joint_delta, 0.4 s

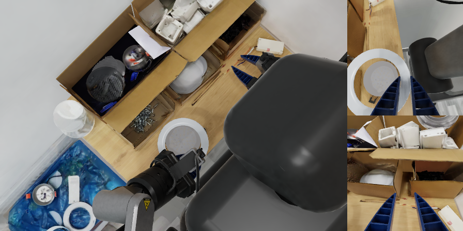R joints 55 -17 17 -125 45 3 -41, 211 -227 110, 86 5 -51, 5 -100 0, 34. L joints 0 51 -38 -129 -114 -62 -34, 126 45 112, -16 -66 -73, -98 16 7, 18. Camera 131 118 1226, 10 -11 -99, -73 -68 0

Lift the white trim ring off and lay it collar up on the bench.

R375514576541528521466501 L602543581475605574489482
